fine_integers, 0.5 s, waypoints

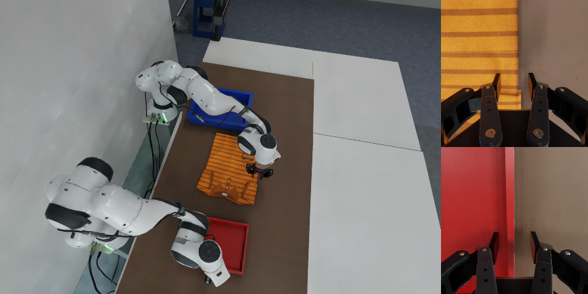R 512 -475 41, 0 -1 -100, 3 -100 1, 43. L 650 7 32, -1 1 -100, 100 -5 -1, 40. Camera 576 -625 1270, -11 53 -84, 98 21 1
51232,-47511,4075,31294,434,15,4320,65021,735,3235,-22708,-21510,8,4020

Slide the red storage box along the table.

50980,-47298,3541,31433,420,17,4354,65576,310,2040,-22856,-21655,22,3980
